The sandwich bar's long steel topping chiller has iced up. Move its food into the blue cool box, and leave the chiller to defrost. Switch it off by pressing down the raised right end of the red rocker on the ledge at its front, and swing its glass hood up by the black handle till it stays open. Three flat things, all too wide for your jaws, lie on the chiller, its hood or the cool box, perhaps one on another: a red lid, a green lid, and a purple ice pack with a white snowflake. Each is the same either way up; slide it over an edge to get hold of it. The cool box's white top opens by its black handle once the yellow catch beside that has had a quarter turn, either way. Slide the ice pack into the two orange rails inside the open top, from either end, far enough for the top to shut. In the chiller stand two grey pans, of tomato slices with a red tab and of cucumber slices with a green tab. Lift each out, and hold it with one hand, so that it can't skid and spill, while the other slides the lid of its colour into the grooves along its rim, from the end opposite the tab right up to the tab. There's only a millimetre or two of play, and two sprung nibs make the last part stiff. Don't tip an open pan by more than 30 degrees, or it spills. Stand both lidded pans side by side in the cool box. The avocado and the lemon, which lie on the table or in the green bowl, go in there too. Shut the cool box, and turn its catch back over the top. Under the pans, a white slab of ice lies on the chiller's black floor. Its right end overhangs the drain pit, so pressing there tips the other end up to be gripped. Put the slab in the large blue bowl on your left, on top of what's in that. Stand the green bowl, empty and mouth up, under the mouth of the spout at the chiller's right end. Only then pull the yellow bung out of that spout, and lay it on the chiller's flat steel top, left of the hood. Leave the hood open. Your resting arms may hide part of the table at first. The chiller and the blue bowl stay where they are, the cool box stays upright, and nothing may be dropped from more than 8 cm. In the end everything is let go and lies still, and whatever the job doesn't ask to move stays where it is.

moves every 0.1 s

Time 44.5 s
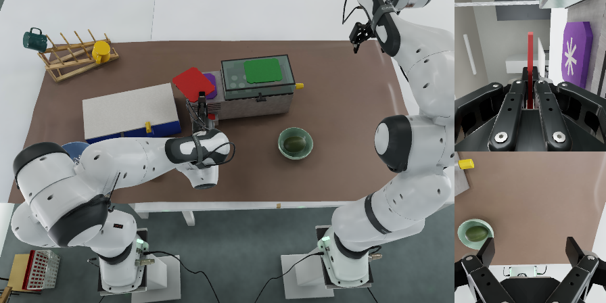C564 R617707436502599489600497500087e608655326 L478739422494500600497600500007e417655300

L507518501500501497493
L507516501500502497493
L507514501500502497493
L507514501
L506513501
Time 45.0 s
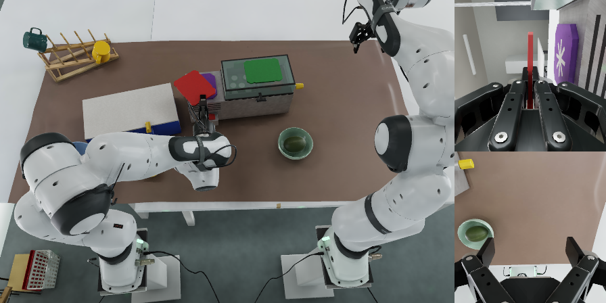C564 R617707436502599489600497500087e608655326 L479743422495500600498600500007e417655305

L506511501
L506509501
L505506501
L506504501
L506503501
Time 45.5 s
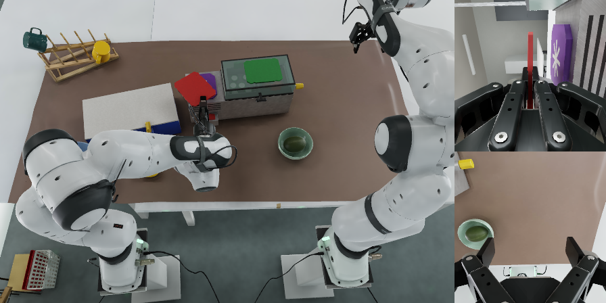C564 R617707436502599489600497500087e608655326 L479744422495500600498600500007e418656307

L506503501
L505503501
L504503501
L503502501
L503501501
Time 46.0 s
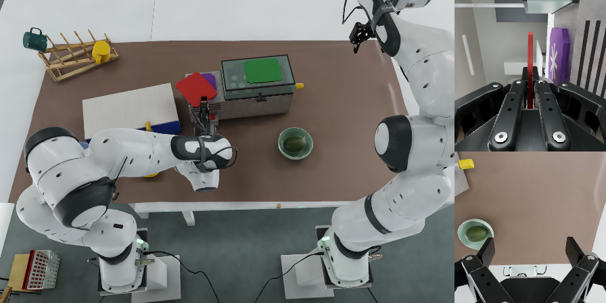C564 R617707436502599489600497500087e608655326 L480745422496500600500600500007e418656309

L502499501
hold
hold
hold
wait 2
L500506500
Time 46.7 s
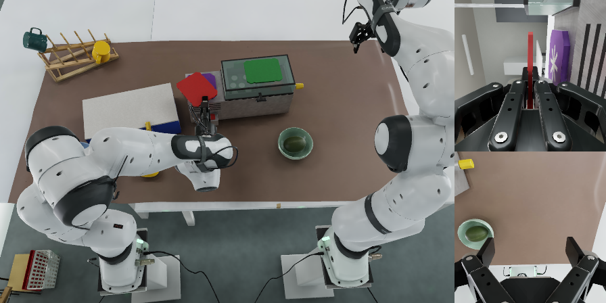C564 R617707436502599489600497500087e608655326 L480745422496500600500600500007e418656310

L502512500
L504517500
L505520500500501500493
L505520501
L504515501
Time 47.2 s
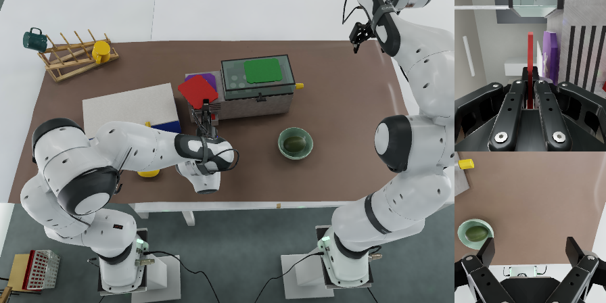C564 R617707436502599489600497500087e608655326 L481750422497499600499600500007e419657316

L503512501
L503509501
L503507501
L503508500
L503509500
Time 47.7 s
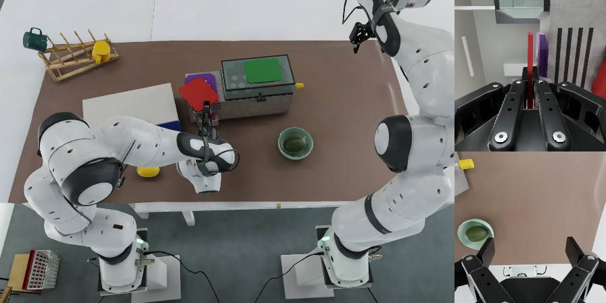C564 R617707436502599489600497500087e608655326 L481753422497500600499600500007e420658320

L502508500
L502506501
L501503501
hold
hold
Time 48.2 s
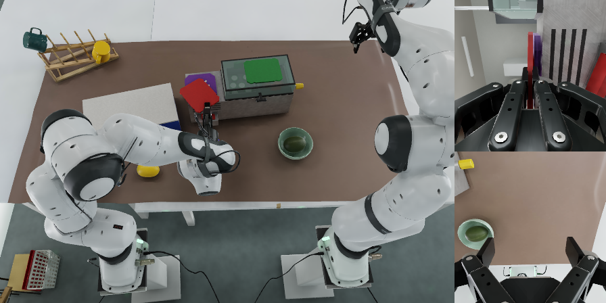C564 R617707436502599489600497500087e608655326 L482755422497500600499600500007e420659323

hold
L501500501500500499519
L501501501500500499519
L500501501500500500519
L500501500500500500510
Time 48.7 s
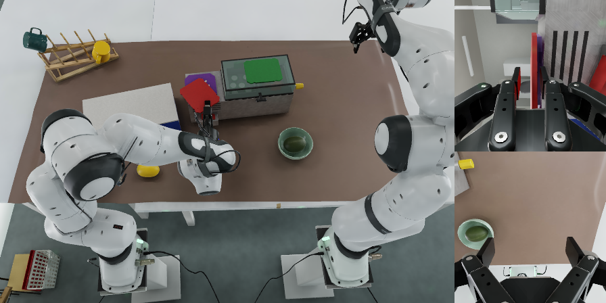C564 R617707436502599489600497500087e608655326 L482755422497499600500600501026e420659323

L499502500
L499502500
hold
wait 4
L500500489
L500500479
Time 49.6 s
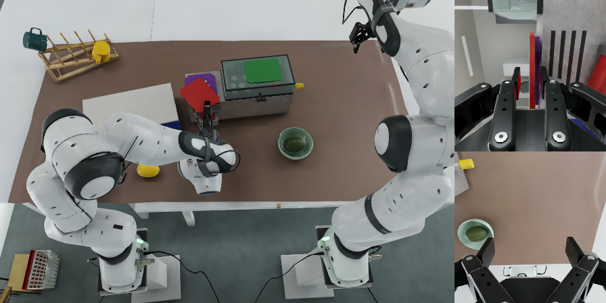C564 R617707436502599489600497500087e608655326 L482755422497500600500600500026e420659323

L500500465
L498499454
L490496454498496497510
L482490460496492494510
L473484473494488490510
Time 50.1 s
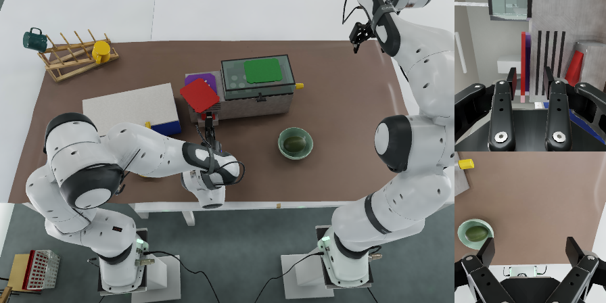C564 R617707436502599489600497500087e608655326 L483758410494504600504600496036e421658317

L469482483491486487500
L467481488490484485500
L467481491489483483500
L468482492489483482500
L471484493488484482500
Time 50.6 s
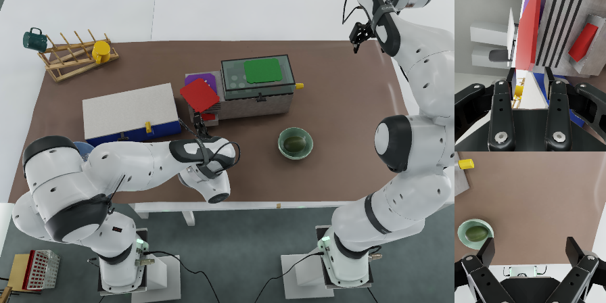C564 R617707436502599489600497500087e608655326 L473755408476521595526596485036e417655301

L473485492488484483500
L474486491487484483500
L475486491487484484500
L477486491487485483500
L477487491487485483500
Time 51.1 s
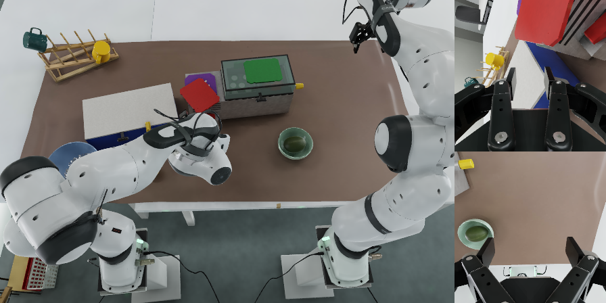C564 R617707436502599489600497500087e608655326 L462752408463542583550584480036e412655291

L478487490486486483500
L478488490486486483500
L480488490487486482500
L480488490487486482500
L481488490487486482500
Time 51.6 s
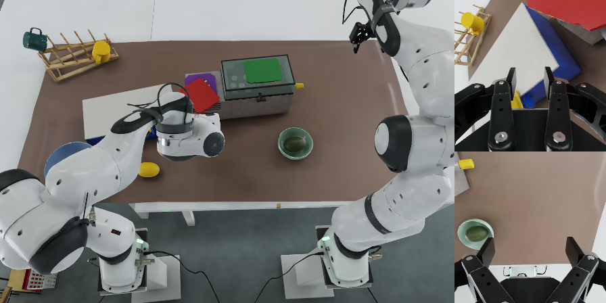C564 R617707436502599489600497500087e608655326 L453749407457563565571568480036e407656286

L482488490487487482500
L483488490487487482500
L483488490488487482500
L482488489487486482500
L482487489487486482500
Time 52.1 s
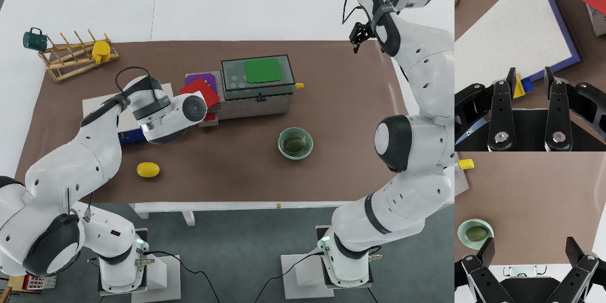C564 R617707436502599489600497500087e608655326 L445747406461579547586550486036e403656284

L483487488487486482500
L484487488487486482500
L485487488487486481500
L486487488487486481500
L486486489487486481500
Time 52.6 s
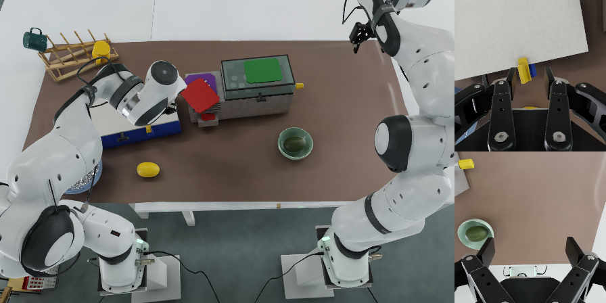C564 R617707436502599489600497500087e608655326 L435745405471592526596530500036e399656285

L487486489487486481500
L488486490487487480500
L489489491488487480500
L489492492488488481500
L494502494491491485500
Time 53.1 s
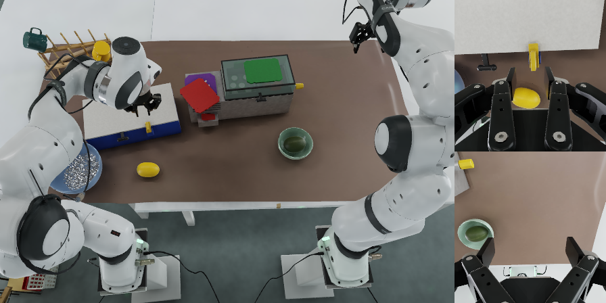C564 R617707436502599489600497500087e608655326 L426743403490599505598509519036e396656286

L500510496494494489500
L505515497496497491500
L508517497497499493500
L509512498498500494500
L509510499500501494500
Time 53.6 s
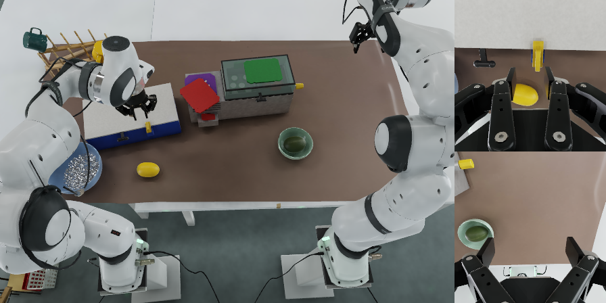C564 R617707436502599489600497500087e608655326 L424748402495600499597505524036e396655289

L509509499501501494500
L509509498501501494500
L508510498501501495500
L508510498501501495500
L508509499501501495500
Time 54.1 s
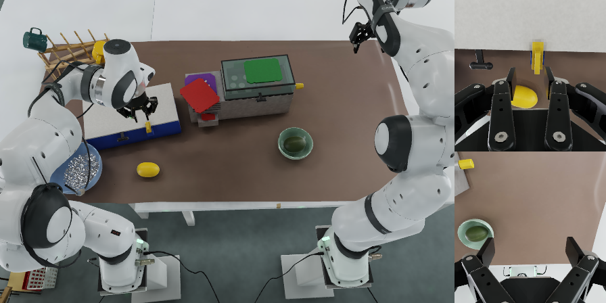C564 R617707436502599489600497500087e608655326 L424751402495600499597505525036e396655290

L508506499501501495500
L508503499502501495500
L509501499502501495500
L509500499502501495500
L508500499502501495500
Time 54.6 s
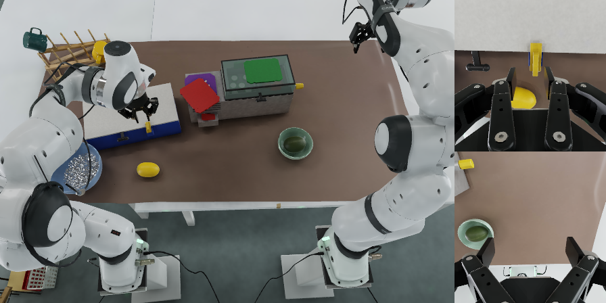C564 R617707436502599489600497500087e608655326 L425752402497600499597503525036e396655291

L506500498501502496500
L504499497501501497500
L502498497
L502498497
L501497497
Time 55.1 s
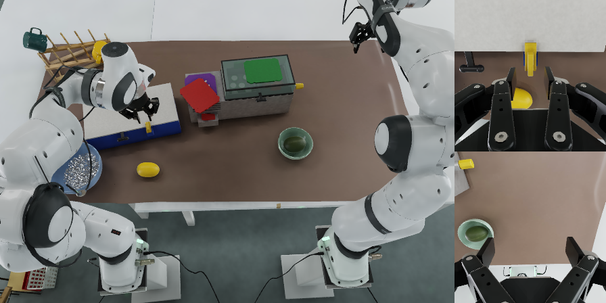C564 R617707436502599489600497500087e608655326 L426753402500600500597500524036e396655290

L500498498
L499499499
L499500499
hold
hold
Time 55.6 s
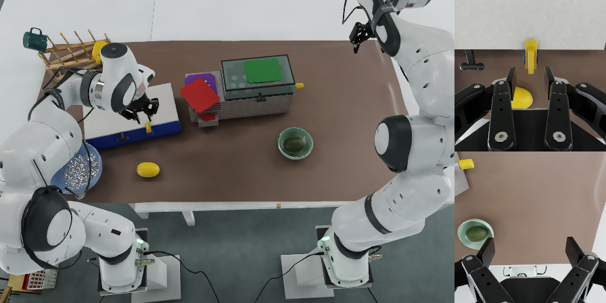C564 R617707436502599489600497500087e608655326 L426752401500600500597500524036e396655289

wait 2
L500508501
L500516501
L500515502
L500518502499501501500
L500518503
L500518504
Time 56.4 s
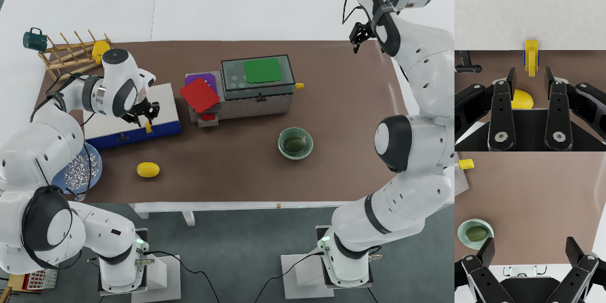C564 R617707436502599489600497500087e608655326 L426757401500600501597500523036e396655289

L500516505
L500515505
L500514505
L500514505
L500514505
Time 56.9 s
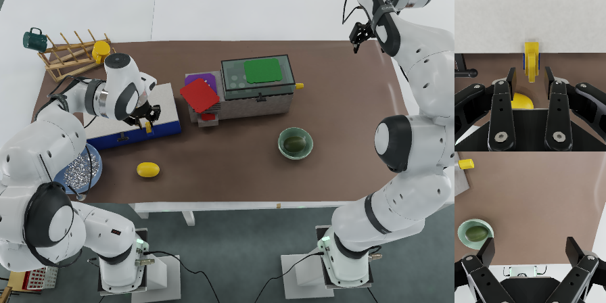C564 R617707436502599489600497500087e608655326 L426760401500600500597500523036e397655290

L500512505
L500509505
L500507505
L500505505
L500505505
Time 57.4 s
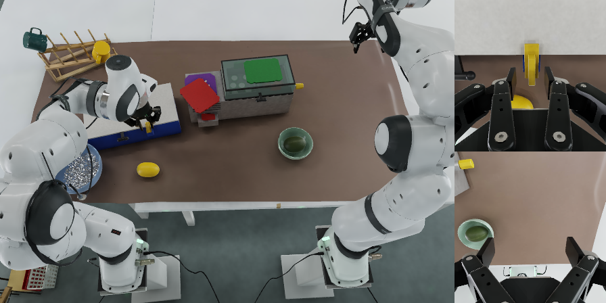C564 R617707436502599489600497500087e608655326 L426763401500600500597500523036e397655291

L500504505
L500503505
L500500504500500501464
L500498504500500500464
L500497503500500500464
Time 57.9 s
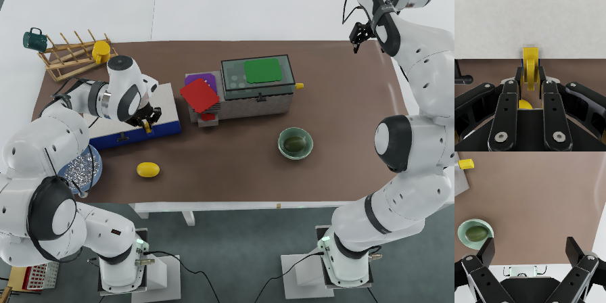C564 R617707436502599489600497500087e608655326 L426764401500600500597500523021e398654293

L499497502500500500480
L499498501500500500492
L499498501500500500492
L499498501500500500492
L499498501
L499498501
L499498501
L499498501
L499498501500505500492
L499498501500509500492
L499498501500516500492
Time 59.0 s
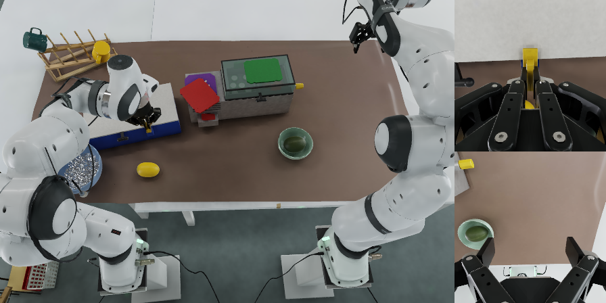C564 R617707436502599489600497500087e608655326 L426764402500600500599500517009e398654294

L499498501500521500492
L499498501500524500492
L499498500500526500492
L499498500500526500492
L499498500501527500492
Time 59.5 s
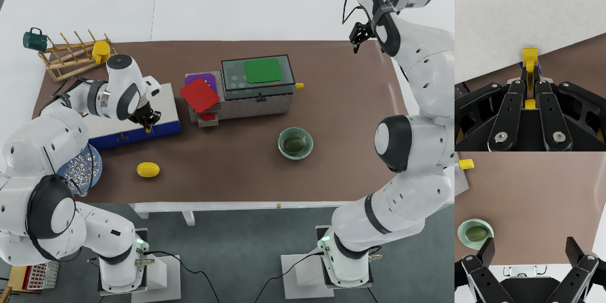C564 R617707436502599489600497500087e608655326 L426764402500600499599500489009e397654294

L499498500501527501491
L499498500501527501491
L499498500501528501491
L499498500501528501491
L499498500501528501491
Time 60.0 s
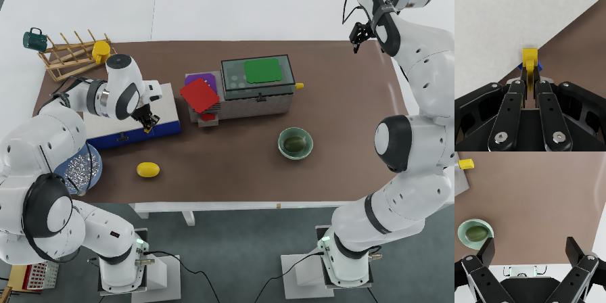C564 R617707436502599489600497500087e608655326 L426764402501600499588499452009e395654295

L499498500501528501491
L500498500501527501492
L500498500501527501491
L500498500502527501491
L500498500502528501492
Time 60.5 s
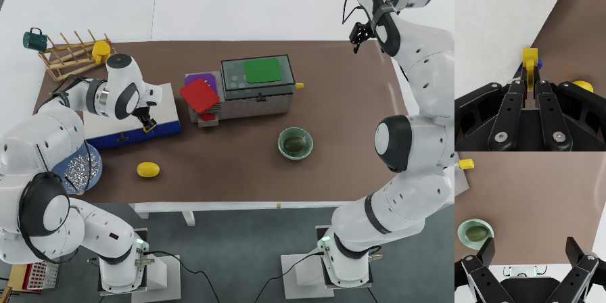C564 R617707436502599489600497500087e608655326 L426764402500600498566499425009e394655295

L500498500502528501491
L500498500502528501491
L500498500502526501491
L500498500502525500491
L500498500502521500491
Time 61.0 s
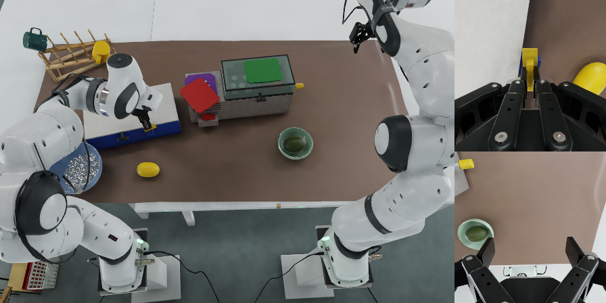C564 R617707436502599489600497500087e608655326 L426764402500600498538498407009e393655296

L500498500502517500491
L500498500502511501491
L499498499502506501491
L499498499502503501491
L499498499
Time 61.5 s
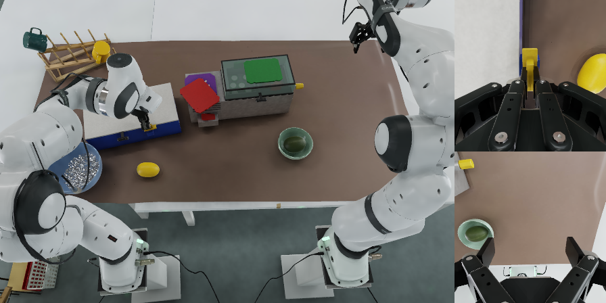C564 R617707436502599489600497500087e608655326 L426764402500600498528498404009e392655296

L499498499
L499498499
L499498499
L500498499
L500498499
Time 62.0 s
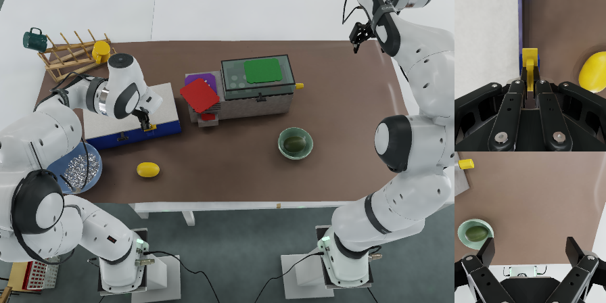C564 R617707436502599489600497500087e608655326 L426764402499600499525499403009e391655296

L500498499
L500498499
L500498499
L500498499
L500498499
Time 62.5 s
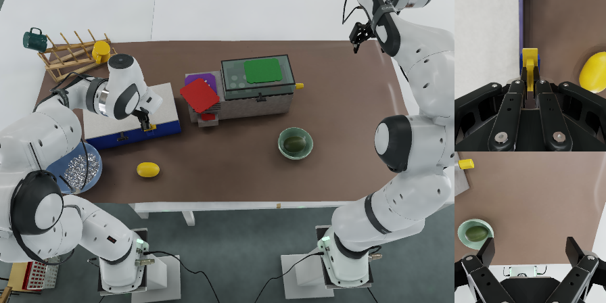C564 R617707436502599489600497500087e608655326 L426764402499600499526500403009e391655296

L500498499
L500498499
L501498499
hold
hold
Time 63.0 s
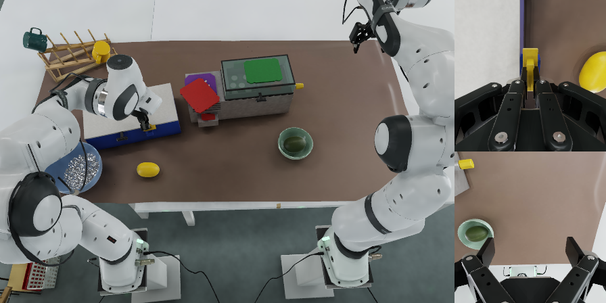C564 R617707436502599489600497500087e608655326 L426764402499600500526500404009e390655295

hold
hold
L501499500500500499521
L501499500500500499521
L501499500500500499521
L501502499499500500512
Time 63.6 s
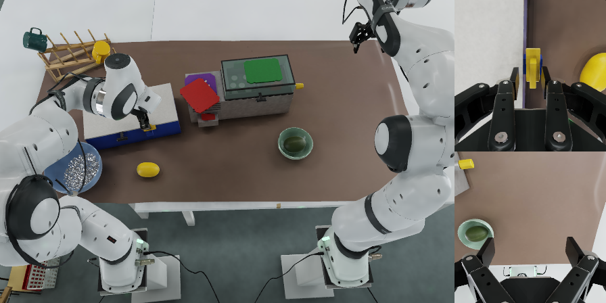C564 R617707436502599489600497500087e608655326 L426762403500600502527502404030e390655294

L500508497
L499512496496500501500
L499513496496500502500
L500511497497500501500
L500508499
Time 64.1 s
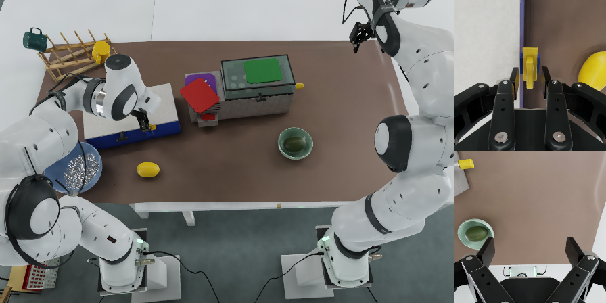C564 R617707436502599489600497500087e608655326 L426763401500600501526501404030e390655294

L501505501
L501501502
L502488502
L502475503
L501461502500498499540
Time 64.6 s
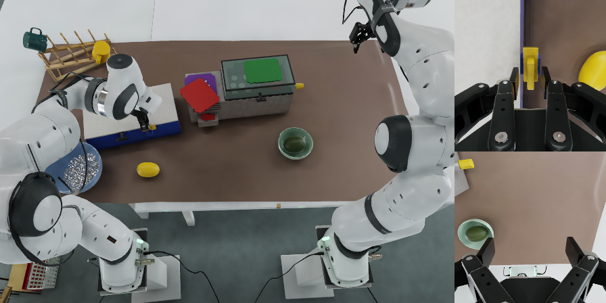C564 R617707436502599489600497500087e608655326 L426762402499600500527500404030e391655295

L500450500500497499540
L496455497499489500540
L492465494499483500528
L489478492499478500516
L488488492498475500500
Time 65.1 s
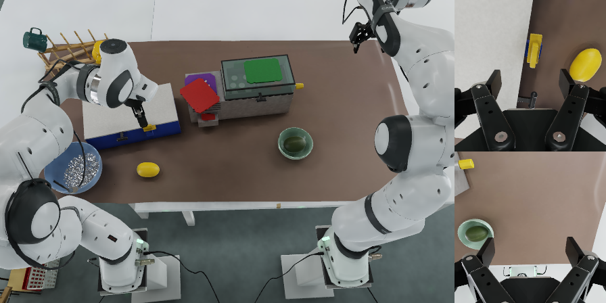C564 R617707436502599489600497500087e608655326 L423751402497600498542499409070e390655292

L488491492498474500500
L488492492498474500500
L488491493498474501500
L488490493498474501500
L488490493497473501500
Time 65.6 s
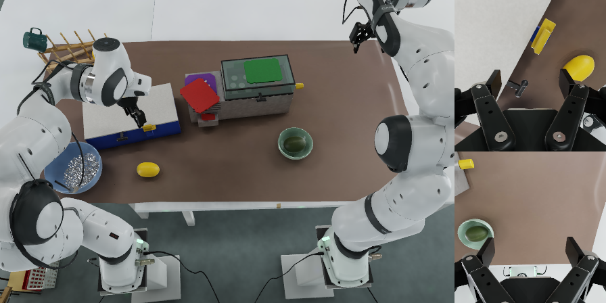C564 R617707436502599489600497500087e608655326 L417751400497600494569498428070e392655291

L488490494497473500500
L488491494498473500500
L488491495498474501500
L488492495498474501500
L489491495497474501500
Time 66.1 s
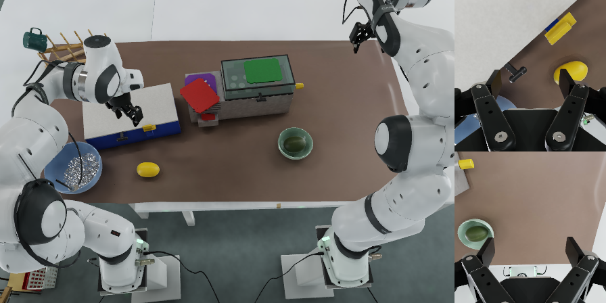C564 R617707436502599489600497500087e608655326 L412750399497600490588498452070e393655290

L489491495497473501500
L489492495497473501500
L489492496497473501500
L489493496497474501500
L489493496497474501500
